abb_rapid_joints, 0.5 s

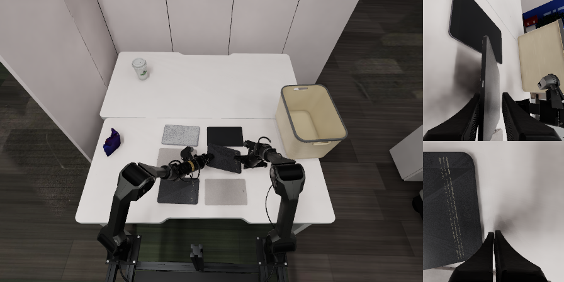R joints 6 120 -68 14 36 2, 388 -226 23, 12 18 -98, -13 -97 -20, 0. L joints -36 125 -60 20 -36 -79, 401 -43 84, 59 -67 -44, 0 -55 83, 26. Camera -152 -34 1096, 54 -1 -84, 1 -100 2
T_ROB_R: MoveAbsJ [6.0,119.5,-68.1,13.9,35.8,2.3], vmax, fine, tool0;
T_ROB_R: g_MoveTo 0.0;
T_ROB_L: MoveAbsJ [-35.8,125.0,-59.6,20.2,-35.7,-79.4], vmax, fine, tool0;
T_ROB_L: g_MoveTo 26.0;

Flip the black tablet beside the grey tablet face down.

T_ROB_R: MoveAbsJ [7.2,120.5,-68.5,11.1,33.9,5.6], vmax, fine, tool0;
T_ROB_L: MoveAbsJ [-36.9,127.8,-62.6,21.8,-36.2,-80.6], vmax, fine, tool0;
T_ROB_L: g_MoveTo 78.3;
